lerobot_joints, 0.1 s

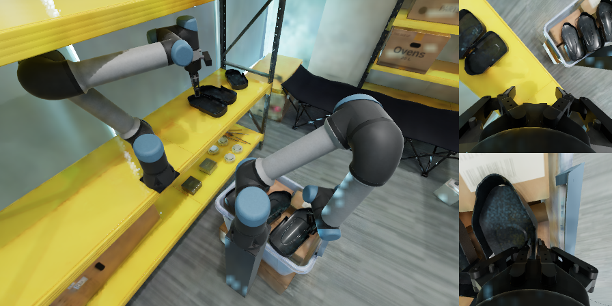R joints -238 -44 136 -168 -99 -42, 257 -479 -189, -25 13 -96, -28 -96 -5, 12. L joints -204 -117 115 -89 -89 19, 333 250 319, 2 1 -100, -68 -73 -2, 85. Camera -351 -385 848, 58 38 -72, 54 -84 0
{"right_j1.pos": -238.4, "right_j2.pos": -44.4, "right_j3.pos": 135.9, "right_j4.pos": -167.6, "right_j5.pos": -98.6, "right_j6.pos": -41.6, "right_grip.pos": 14, "left_j1.pos": -204.1, "left_j2.pos": -116.6, "left_j3.pos": 114.9, "left_j4.pos": -88.9, "left_j5.pos": -89.3, "left_j6.pos": 18.5, "left_grip.pos": 100}

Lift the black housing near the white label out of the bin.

{"right_j1.pos": -238.3, "right_j2.pos": -45.0, "right_j3.pos": 136.1, "right_j4.pos": -167.1, "right_j5.pos": -98.6, "right_j6.pos": -41.5, "right_grip.pos": 0, "left_j1.pos": -204.1, "left_j2.pos": -116.6, "left_j3.pos": 114.9, "left_j4.pos": -88.9, "left_j5.pos": -89.3, "left_j6.pos": 18.5, "left_grip.pos": 100}
